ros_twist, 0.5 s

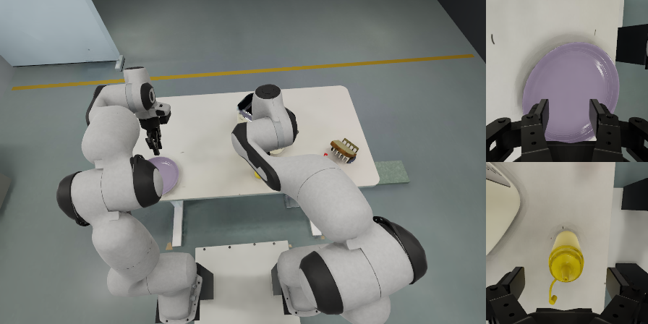R 413 -118 194, 0 -1 -100, -100 -2 0, 78. L 496 317 135, -44 -1 -90, -90 -2 44, 40. Camera -82 -31 1036, 48 -1 -88, -5 -100 -2

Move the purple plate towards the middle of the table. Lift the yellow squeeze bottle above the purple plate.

right_twist: {linear: {x: 0.000, y: -0.002, z: 0.003}, angular: {x: 0.00, y: 0.00, z: 0.01}}
right_gripper: {position: 0.078}
left_twist: {linear: {x: 0.013, y: 0.022, z: -0.101}, angular: {x: -0.01, y: 0.15, z: 0.00}}
left_gripper: {position: 0.032}
